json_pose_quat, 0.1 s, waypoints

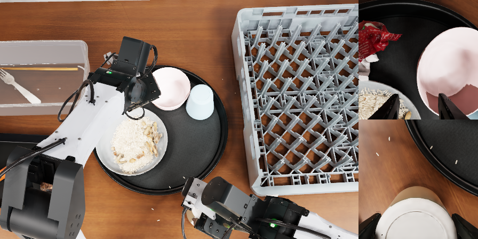R 125 -14 79, 22 45 -87, 90 -44 -1, 62. L 403 124 97, 38 -12 -92, 34 -91 26, 35. Camera 24 43 888, 36 -1 -93, -2 -100 0
{"right": {"position": [0.125, -0.014, 0.079], "rotation": [0.139, -0.821, -0.510, -0.218], "gripper": 0.062}, "left": {"position": [0.403, 0.124, 0.097], "rotation": [0.100, 0.959, 0.194, 0.179], "gripper": 0.035}}

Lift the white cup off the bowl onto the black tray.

{"right": {"position": [0.124, -0.023, 0.070], "rotation": [0.129, -0.831, -0.500, -0.209], "gripper": 0.058}, "left": {"position": [0.404, 0.125, 0.099], "rotation": [0.093, 0.958, 0.199, 0.186], "gripper": 0.036}}
